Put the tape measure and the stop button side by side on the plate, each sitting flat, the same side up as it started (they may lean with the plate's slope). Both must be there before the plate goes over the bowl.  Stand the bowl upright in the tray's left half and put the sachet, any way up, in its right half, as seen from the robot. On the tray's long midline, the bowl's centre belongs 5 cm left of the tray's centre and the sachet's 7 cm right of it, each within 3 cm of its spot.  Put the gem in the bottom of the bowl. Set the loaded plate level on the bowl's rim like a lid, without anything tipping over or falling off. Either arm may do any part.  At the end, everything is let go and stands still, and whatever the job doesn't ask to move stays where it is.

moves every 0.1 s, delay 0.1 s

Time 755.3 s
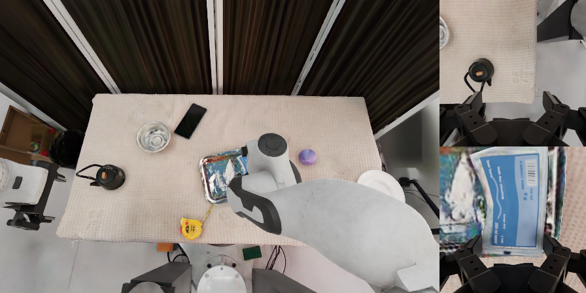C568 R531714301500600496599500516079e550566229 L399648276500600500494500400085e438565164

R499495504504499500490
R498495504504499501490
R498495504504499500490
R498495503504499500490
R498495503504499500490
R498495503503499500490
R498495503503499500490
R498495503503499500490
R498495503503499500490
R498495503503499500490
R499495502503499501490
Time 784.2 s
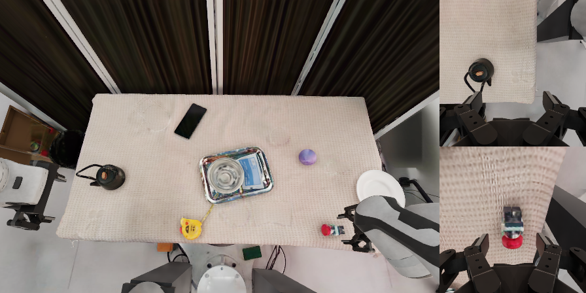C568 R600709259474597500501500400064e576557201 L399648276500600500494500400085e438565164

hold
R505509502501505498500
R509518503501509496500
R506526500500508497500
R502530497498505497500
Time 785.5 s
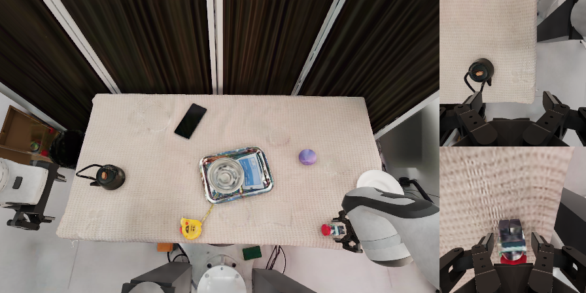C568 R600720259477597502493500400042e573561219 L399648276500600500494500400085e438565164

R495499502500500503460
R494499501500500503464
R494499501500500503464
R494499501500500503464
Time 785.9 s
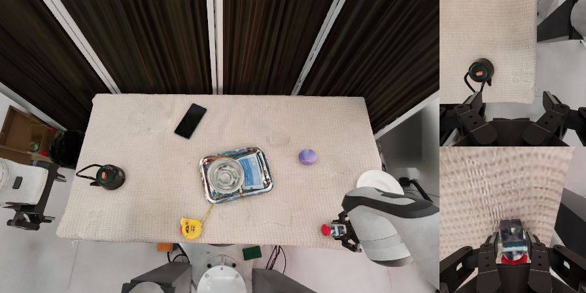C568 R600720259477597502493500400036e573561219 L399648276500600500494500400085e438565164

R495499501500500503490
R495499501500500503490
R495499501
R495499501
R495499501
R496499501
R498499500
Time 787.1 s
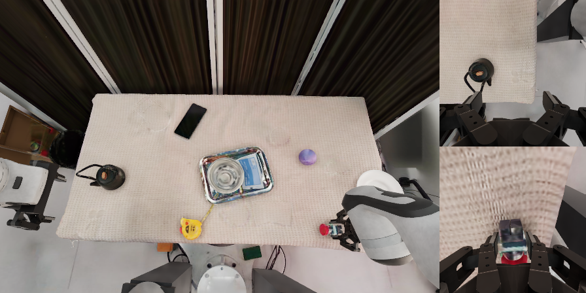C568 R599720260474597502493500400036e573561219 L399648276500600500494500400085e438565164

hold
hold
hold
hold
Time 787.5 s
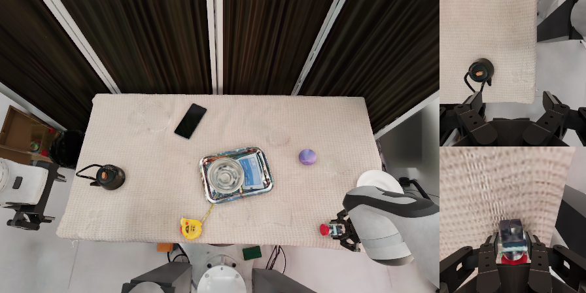C568 R599720259474597502493500400036e573561219 L399648276500600500494500400085e438565164

hold
hold
R501488502
R501476504
R520466515501503500490
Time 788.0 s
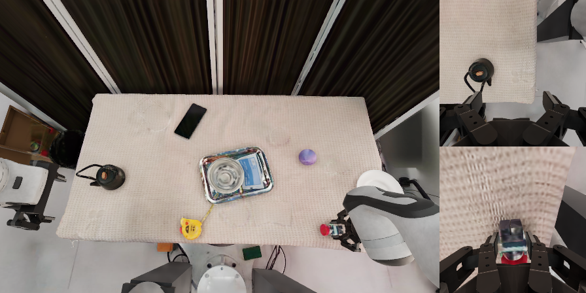C568 R600719260475597500495499400036e574560217 L399648276500600500494500400085e438565164

R536458524502508501490
R555463533502513501490
R568471538501516501490
R575484540498516500490
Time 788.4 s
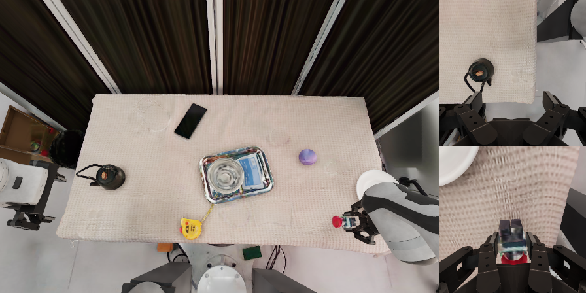C568 R612708268474596507486503401036e577559213 L399648276500600500494500400085e438565164

R577495541496516500490
R575507540495515500490
R572515540494515500490
R557519532494511499490
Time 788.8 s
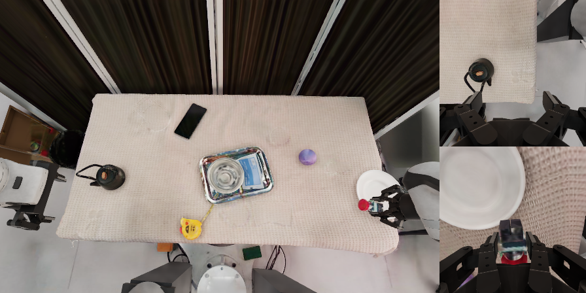C568 R633704279475596512471504404036e580563221 L399648276500600500494500400085e438565164

R543520526494508499490
R525516517495506500490
R513511511497504500490
R507506507498504500490
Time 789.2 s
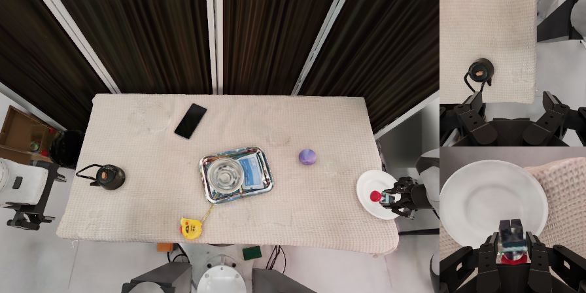C568 R643708284476597510467501406036e583568232 L399648276500600500494500400085e438565164

R504502506498503501490
R503501505499503501490
R503500505499503500490
R503501504499503500490
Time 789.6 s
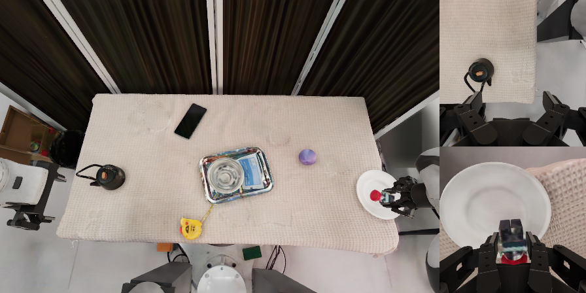C568 R644709285476596510466501406036e583569234 L399648276500600500494500400085e438565164

R503501504498503500490
R503501504498503500490
R503501504498503500490
R503501504498503500490
R502502504498503500490
R502502503
R502502502
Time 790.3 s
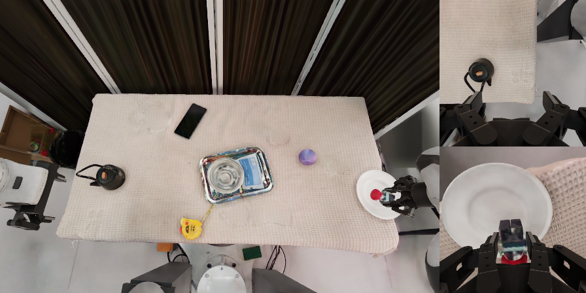C568 R644709285476596510465500406036e583570234 L399648276500600500494500400085e438565164

hold
hold
hold
hold
R507508498500501498490
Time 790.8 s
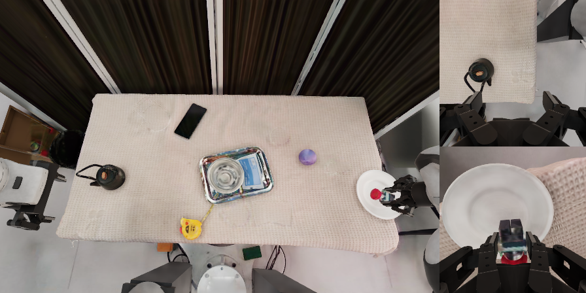C568 R644709286476597509464500407036e584570235 L399648276500600500494500400085e438565164

R514516496500502497490
R514523495500502497490
R513527496501501497490
R510527498501499497490
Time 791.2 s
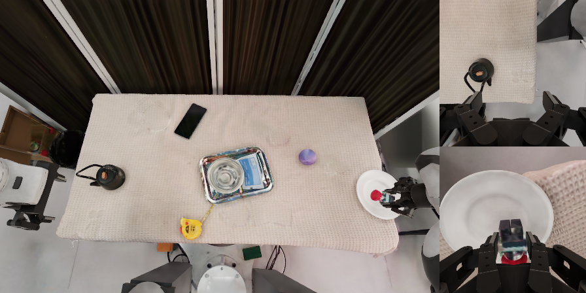C568 R646713284476597509461499408036e585572237 L399648276500600500494500400085e438565164

R508525500501498497490
R507517502502498496490
R507509502502498496490
R507504502502498496490
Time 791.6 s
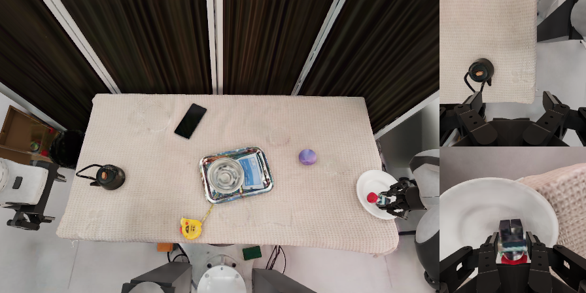C568 R646719284475597509461498408036e587575240 L399648276500600500494500400085e438565164

R506502500502498496490
R506502500502498497516
R506502500502498497516
R506502500502498497516
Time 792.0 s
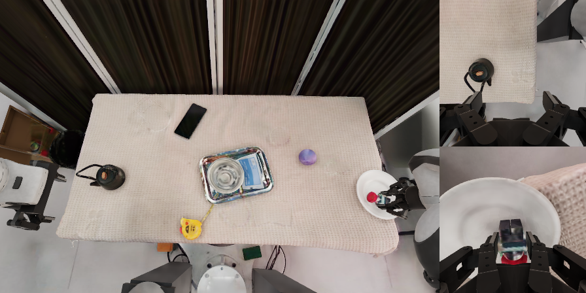C568 R646719284475597509461498408042e587576241 L399648276500600500494500400085e438565164

R506502500502498497509
R505502500502498497500
R504503499501499497500
R503502499
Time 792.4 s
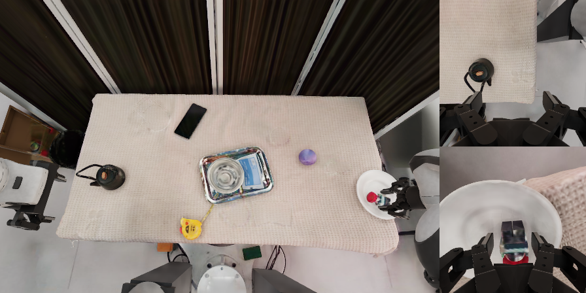C568 R647719285477597509462500408052e587576241 L399648276500600500494500400085e438565164

R501502499
R501501499
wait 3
R497501499501498500500
R493500498500497501500
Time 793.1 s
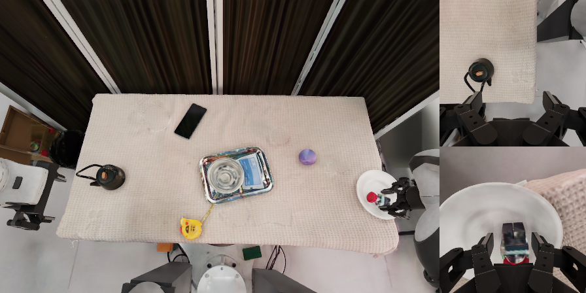C568 R648719285477597509462500407052e587576241 L399648276500600500494500400085e438565164

R493500498
R494500497
R495500496
R495499496
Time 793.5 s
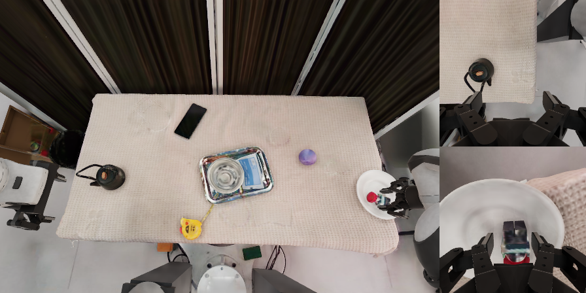C568 R647719285477597509463500407052e587576241 L399648276500600500494500400085e438565164

R496499496
R496499497
R496499497
R496499497
R496499497
R496499497
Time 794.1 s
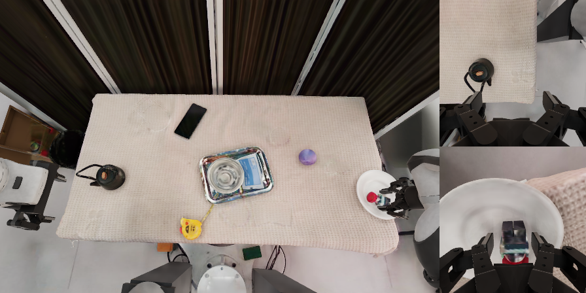C568 R647719285477597509464500407052e587576241 L399648276500600500494500400085e438565164

R496499497
R497498498
R497498498
R498498499
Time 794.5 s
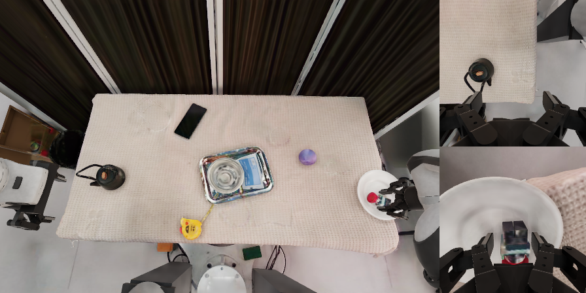C568 R647720284477597509464500407052e587576241 L399648276500600500494500400085e438565164

R498497499
R498497499
R498497499
R498497499
R498497499
R498497499
R498497499
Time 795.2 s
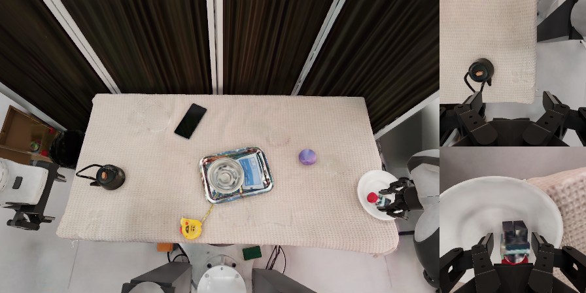C568 R646719284477597509464500407052e587576241 L399648276500600500494500400085e438565164

R498498499
R499499499
hold
hold
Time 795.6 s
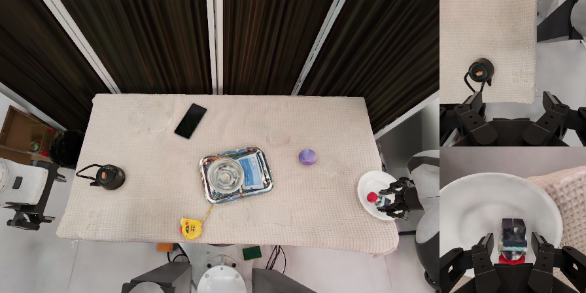C568 R646719284476597509464500407052e587575240 L399648276500600500494500400085e438565164

hold
R500488500500499501500
R501478499500499502500
R500462498
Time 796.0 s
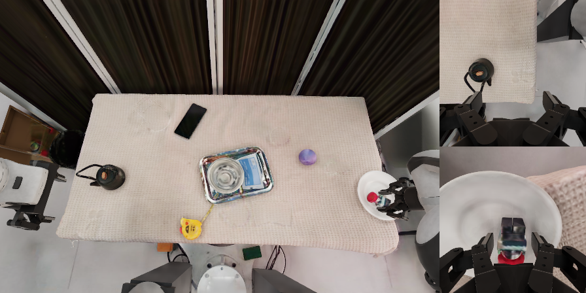C568 R645718284475597508466499406052e586574239 L399648276500600500494500400085e438565164

R500451498500501502500
R482448511499501500500
R463450525499501497500
R444464539498501494533
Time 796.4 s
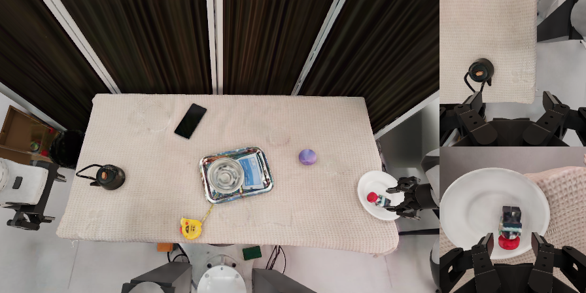C568 R644705285475596507468499405052e583568232 L399648276500600500494500400085e438565164

R432477546498500493533
R431490549498501490530
R434499549498501489521
R437505549498501488512
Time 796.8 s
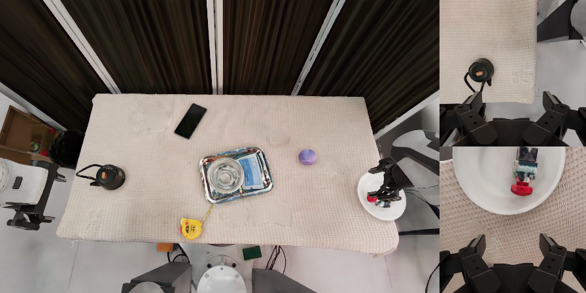C568 R621699299480598503471497404081e575564227 L399648276500600500494500400085e438565164

R440508550499502488500
R442512551499502488500
R444517553499502488500
R449525552499502488500
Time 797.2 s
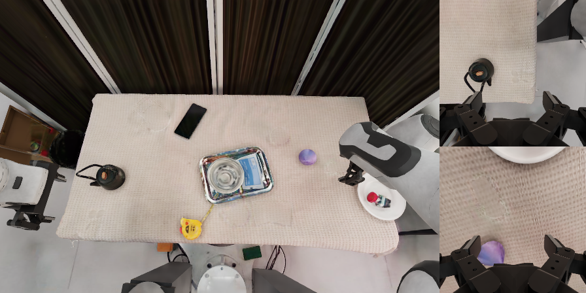C568 R599700312489599501473498404085e567565230 L399648276500600500494500400085e438565164

R454531554499502488500
R469531546500502490500
R482530538500502492500
R497522528501503494500
